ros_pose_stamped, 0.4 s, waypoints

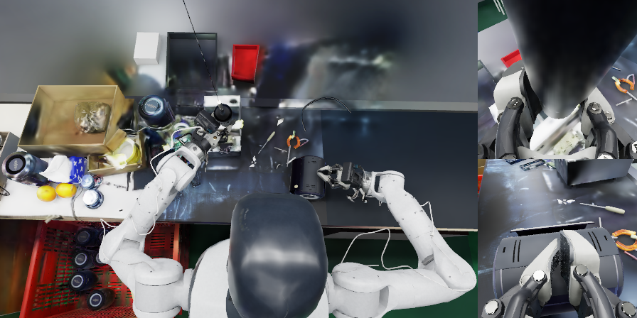R 378 -233 134, 24 95 -18, 97 -24 1, 0. L 513 96 298, 79 -61 -8, -61 -78 -14, 34. Camera 79 44 1219, 30 1 -95, 2 -100 -1
right_pose: {position: {x: 0.3785, y: -0.2331, z: 0.1341}, orientation: {x: -0.604, y: -0.474, z: -0.507, w: 0.392}}
right_gripper: {position: 0.0000}
left_pose: {position: {x: 0.5127, y: 0.0965, z: 0.2984}, orientation: {x: 0.679, y: -0.283, z: 0.654, w: 0.174}}
left_gripper: {position: 0.0343}

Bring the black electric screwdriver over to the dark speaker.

right_pose: {position: {x: 0.3773, y: -0.2328, z: 0.1321}, orientation: {x: -0.605, y: -0.475, z: -0.505, w: 0.392}}
left_pose: {position: {x: 0.5421, y: 0.1389, z: 0.3011}, orientation: {x: 0.671, y: -0.265, z: 0.680, w: 0.129}}
left_gripper: {position: 0.0000}
